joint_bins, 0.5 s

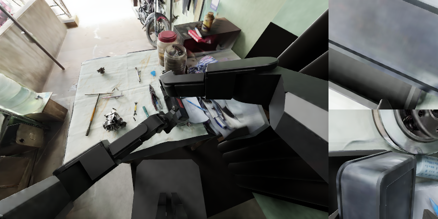R joints -65 6 102 -73 -70 -59 68, 608 -31 87, 26 -22 -94, 26 -92 29, 59. L joints 14 -19 -54 96 23 3 -50, 457 -18 32, 40 -50 -77, -77 -64 1, 0. Torso joints 12. Base. Camera 220 25 578, 50 0 -87, -1 -100 -1

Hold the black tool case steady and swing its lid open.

137 163 88 115 106 169 109 133 127 129 128 129 127 130 128 0 128 128 128 128
